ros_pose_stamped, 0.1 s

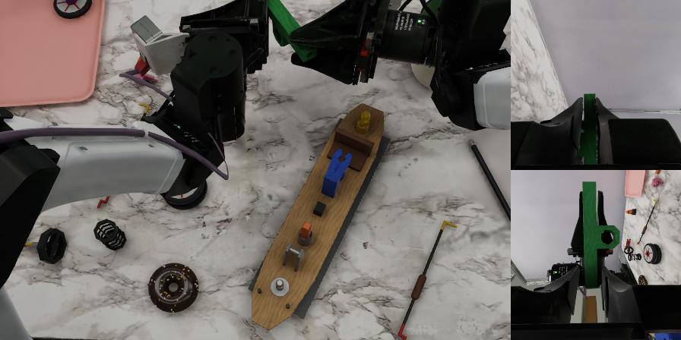R 388 -17 208, 24 97 -5, -4 -4 -100, 33. L 463 45 201, 100 3 -5, 5 3 100, 16. Camera 1 -1 697, 41 6 -91, 4 -100 -5
right_pose: {position: {x: 0.3878, y: -0.0166, z: 0.2079}, orientation: {x: -0.717, y: 0.097, z: -0.075, w: 0.686}}
right_gripper: {position: 0.0325}
left_pose: {position: {x: 0.4633, y: 0.0453, z: 0.2014}, orientation: {x: 0.499, y: 0.525, z: 0.488, w: 0.487}}
left_gripper: {position: 0.0158}

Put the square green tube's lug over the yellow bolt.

right_gripper: {position: 0.0026}
left_pose: {position: {x: 0.4634, y: 0.0453, z: 0.2013}, orientation: {x: 0.499, y: 0.525, z: 0.488, w: 0.487}}
left_gripper: {position: 0.0000}
